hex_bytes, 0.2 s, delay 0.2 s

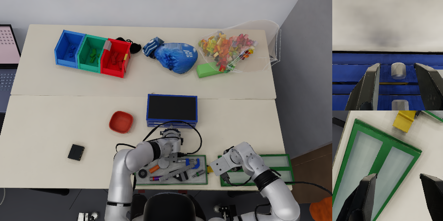R 246 916 165, -1 100 -1, -46 0 89, 44. L 39 979 301, 2 84 54, -100 1 2, 33. Camera 1018, 2 93 37, 100 -2 0

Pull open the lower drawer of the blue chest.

8008028057FA8057F672D7FE7FB80E8008008009BF
